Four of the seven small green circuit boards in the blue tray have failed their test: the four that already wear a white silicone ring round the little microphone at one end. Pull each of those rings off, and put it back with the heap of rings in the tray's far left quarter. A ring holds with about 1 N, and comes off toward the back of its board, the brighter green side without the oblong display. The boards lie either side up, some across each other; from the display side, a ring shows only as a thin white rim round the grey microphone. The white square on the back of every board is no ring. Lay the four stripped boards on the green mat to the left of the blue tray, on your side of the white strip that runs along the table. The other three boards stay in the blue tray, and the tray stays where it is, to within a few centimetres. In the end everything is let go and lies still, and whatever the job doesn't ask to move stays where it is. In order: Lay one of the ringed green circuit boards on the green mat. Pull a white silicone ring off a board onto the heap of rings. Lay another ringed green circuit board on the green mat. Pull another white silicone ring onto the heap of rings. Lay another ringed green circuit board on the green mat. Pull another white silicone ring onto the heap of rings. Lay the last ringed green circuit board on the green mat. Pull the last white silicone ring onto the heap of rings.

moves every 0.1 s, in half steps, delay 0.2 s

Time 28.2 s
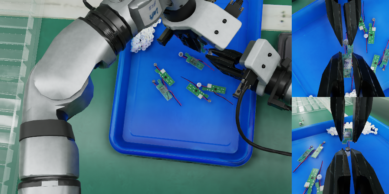C579 R509667295416525548551504586006e549635230 L508663299530591473439497421013e466612273

hold
R503498503
R503498503
R503498503
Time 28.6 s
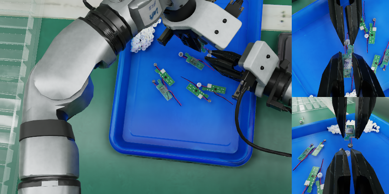C579 R509668294416525548550504586006e548635231 L508663299530592474439497421013e466612273

hold
hold
hold
hold
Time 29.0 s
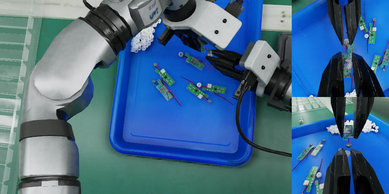C579 R509668294416525548550504586006e548635231 L508663299530592474439497421013e466612273

L484500508
L468500518
L437500503500494500490
L414504484498486501490
L403506454498482501490
L416506432497484499490
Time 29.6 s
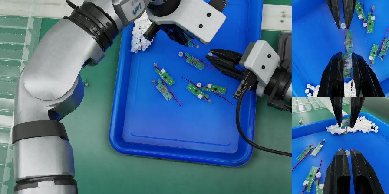C579 R509668294416525548550504586006e548635231 L499663301531592476442498418013e461611272

L408504429497482499490
L412504427497484497490
R483502506497506497500 L412504427497482497490
R466506512493514492500 L413504429499482496490
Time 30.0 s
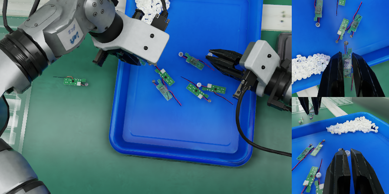C579 R509668294416525548550504586006e548635231 L479664292532593480455497411013e439606263

R434512524483526483500 L414510433499482496490
R415516531477536477500 L417520434497484497490
R398518537473544472500 L447542453497490497490
R392524537471546468500 L473562472497494497490
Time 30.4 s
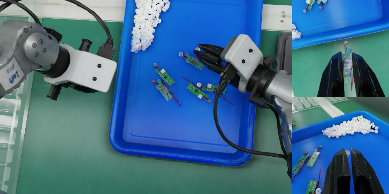C579 R502669298423532556560505580006e546637230 L461665281534593486467498406013e428599250

R415530535476542470500 L489560487
R437538531478534474500 L487550492
R475548526485524482500 L487538494
R492548520490514491500 L488534491
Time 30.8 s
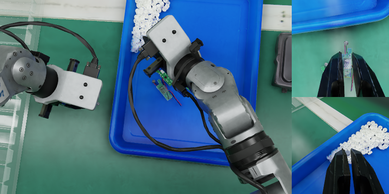C579 R482671305444550565577505563006e532635235 L458673276537592486470498405013e427599248

R506536511497506497500 L488522491
R507522502 L488514491
R506510498499500498514 L490510491497500503514
R499502498502500499511 L490508491497500503514
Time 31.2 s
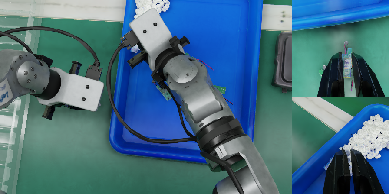C579 R479677309452557567583503556006e522627239 L458677277537592487470498405013e427601250

R499504498501500497506 L490508491497500503510
L490508491
L493506492
L494504496
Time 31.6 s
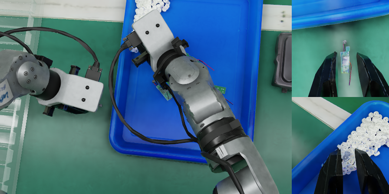C579 R480678309453557567583504556017e522628239 L457677276537592486470498405025e427601250

L497502497
hold
hold
hold
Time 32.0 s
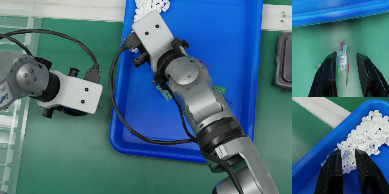C579 R480678309453557567583503556017e523628239 L456678275536592486470497405025e427601249

hold
R513484500 L498482501
R527470499 L498464501
R542466491501498502500 L510450503
R541468485 L524450502500500500500
R542470481502496506500 L529450502501500502500
R537470478500496506500 L526450501499498504500
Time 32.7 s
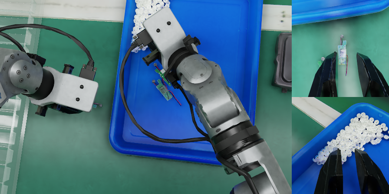C579 R486674309454557568583501556017e529632237 L456672276534593487470498405025e426599247

R547476470503494508500 L542466504502498510500
R555482463503494509500 L557484505503498514500
R562486459506494511500 L564494507504498518500
R557484458507494512500 L563496509505498519500
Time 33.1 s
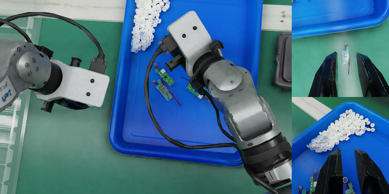C579 R496671305452555568582501557017e539637232 L461665277530595488471497404025e427597247

R559482462509494512500 L559496511507498521500
R561480463509494512500 L557496511507496521500
R566478464509496512500 L555498512508496523500
R567480463509496512500 L556498514508496523500
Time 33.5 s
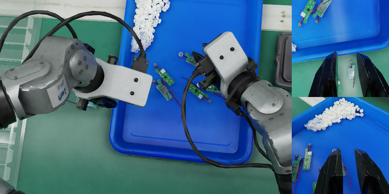C579 R507670297447551568580502560017e549640223 L473665277520597489472495404025e432602256

R591476450512494515500 L577498519510494528500
R618474438514494516500 L597500520512494534500e654526568
R637470431519494517500e543490414 L609500525514492540500e683512549
R637464431521492518500e531488427 L607500532517486541500
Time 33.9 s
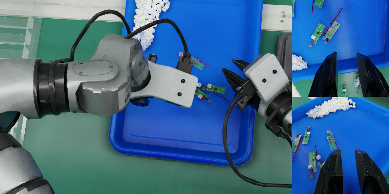C579 R521669288442546568577504563017e558640213 L487664278506600492470494405025e448606268

R615472448517496513500 L582500532515486531500
R593478464513500508500 L554506527512488521500
R568482471510500509500 L542506523509492514500
R568486471506502506500 L551504518509498512500
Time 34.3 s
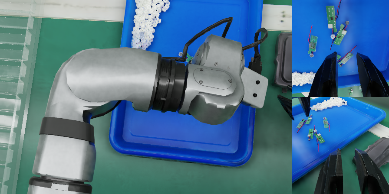C579 R540666277435535568573504568017e564638201 L505665280485599498474494404025e478608272

R566488472505504507500 L543512519507498508500
R564490472505504507500 L535520519508498504500
R546492481504504505500 L519512517506500500500
R533492490503506503500 L513500512
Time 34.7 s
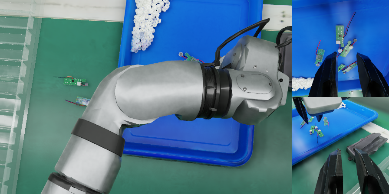C579 R549664273432530567571504570017e566637200 L512668281478597499477494403025e489609268

R520490497503506501500 L508492510
R519490500503506501500 L507492508
R518490498501506502500 L508492505
R518490498501506502500 L506492506
